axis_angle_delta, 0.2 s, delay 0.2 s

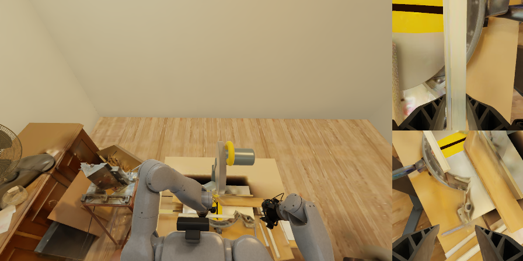R 184 -336 294, 16 30 -94, 88 -47 0, 35. L 215 -26 141, 0 0 -100, -100 1 0, 18. Camera -80 -26 1239, 66 4 -75, 3 -100 -2

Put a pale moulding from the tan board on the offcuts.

right position: 0.0 0.0 0.0; rotation: -0.88 0.11 -0.46 0.2; gripper: 3.6
left position: 0.1 4.0 5.0; rotation: 0.19 -0.03 0.98 8.9; gripper: 0.0
